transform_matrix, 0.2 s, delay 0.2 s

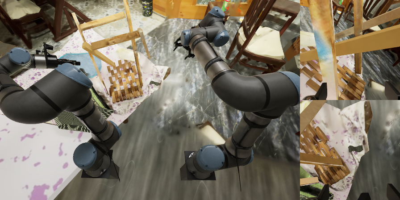R 615 -193 302, 1 49 -87, -37 -81 -46, 88. L 520 431 322, 42 -78 -47, -62 -62 48, 88. Camera -169 -28 1008, 53 2 -85, 2 -100 -1
right matrix: 0.931 -0.365 0.008 0.615 -0.323 -0.811 0.487 -0.193 -0.171 -0.456 -0.873 0.302; gripper: 0.088
left matrix: 0.664 -0.621 0.416 0.520 -0.089 -0.619 -0.780 0.431 0.742 0.481 -0.467 0.322; gripper: 0.088

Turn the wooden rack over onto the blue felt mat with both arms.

right matrix: 0.909 -0.415 -0.031 0.642 -0.334 -0.771 0.542 -0.175 -0.249 -0.482 -0.840 0.287
left matrix: 0.633 -0.679 0.372 0.537 -0.083 -0.538 -0.839 0.440 0.769 0.501 -0.397 0.312
